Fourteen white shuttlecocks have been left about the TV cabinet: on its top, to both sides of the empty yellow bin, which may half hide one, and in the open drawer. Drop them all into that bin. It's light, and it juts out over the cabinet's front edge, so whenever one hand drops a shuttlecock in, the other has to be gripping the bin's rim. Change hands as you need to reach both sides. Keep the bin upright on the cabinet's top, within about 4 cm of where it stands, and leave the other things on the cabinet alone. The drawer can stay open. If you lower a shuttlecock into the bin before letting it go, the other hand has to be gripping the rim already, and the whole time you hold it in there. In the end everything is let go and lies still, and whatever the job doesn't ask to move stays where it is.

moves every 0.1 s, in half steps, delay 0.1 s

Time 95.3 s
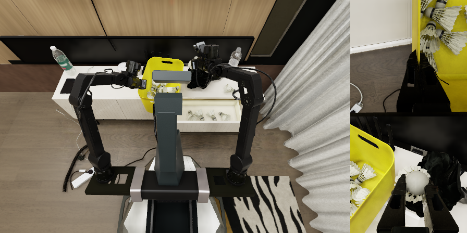C561 R527666432468545583593499537021 L453694406514582555599494484003

R422498505501494503490
R429494505
R434492503500494500490
R442490502
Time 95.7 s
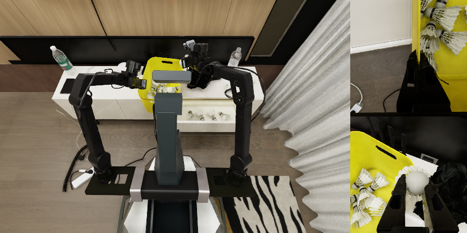C561 R514664433465544583592499539021 L453694406514582555599494484003

R449490500501496503490
R437476498
R424464493502496501490
R435464493
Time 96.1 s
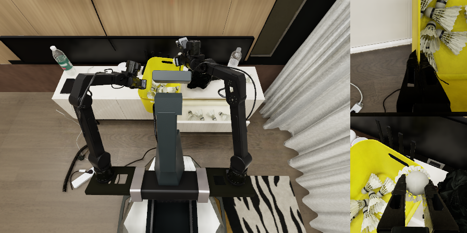C561 R506660433465543583592499539021 L453694406514582555599494484003

R455482491
R480496495
R490502499
R496502501
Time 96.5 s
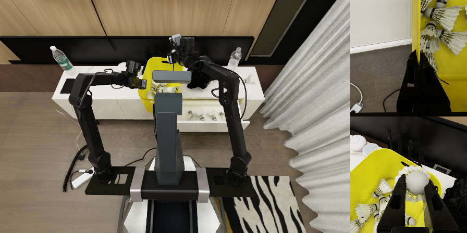C561 R499655432463542583591500541021 L453694406514582555599494484003

hold
hold
hold
hold
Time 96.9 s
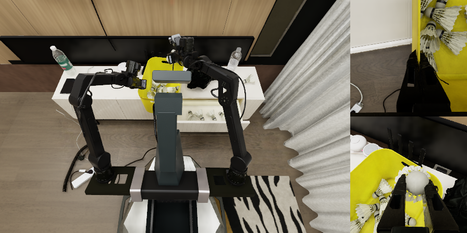C561 R499656432463542583591500541021 L453694406514582555599494484003

hold
R513504500501498498534
R523506500499496496534
R550516502496494486526
R570516505494490481507
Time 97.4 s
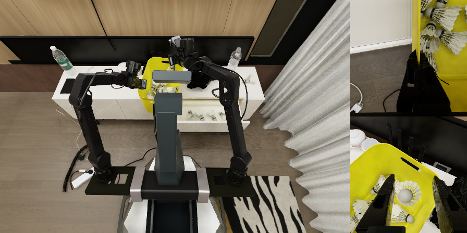C561 R500658431462544581590497544049 L453694406514582555599494484003

R583522505492490480500
R583528503492490480500
R580530502492490480500
R578532499492488480500
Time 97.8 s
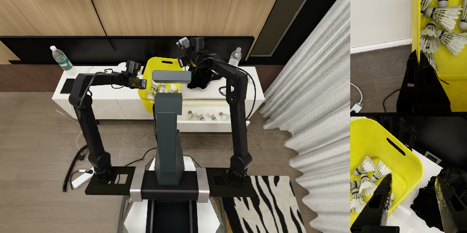C561 R513663431461554575584487552053 L453694406514582555599494484003

R577534499491488482500
R575538498491490484500
R575540498489492483500
R575540496488490485500
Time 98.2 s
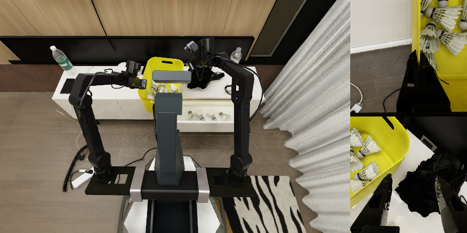C561 R527672430461564567576480563053 L453694406514582555599494484003

R573540495487490487500
R577540497489492488500
R575544496489492490500
R573544495489492490500
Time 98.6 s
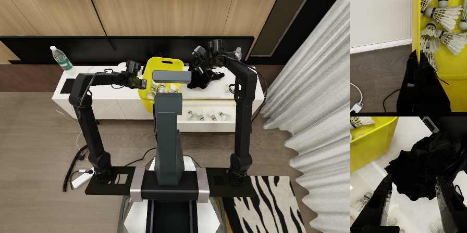C561 R538679429461571559568480570053 L453694406514582555599494484003

R573546495490494492500
R573546497489494494500
R573548497489494494500
R572548499489496496500
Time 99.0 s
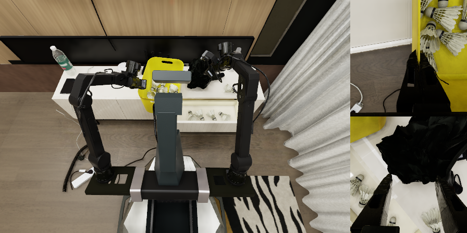C561 R552687428460577550561481577053 L453694406514582555599494484003

R574548500490498499500
R572546499492498499500
R574546500492498499500
R574548500493498502500
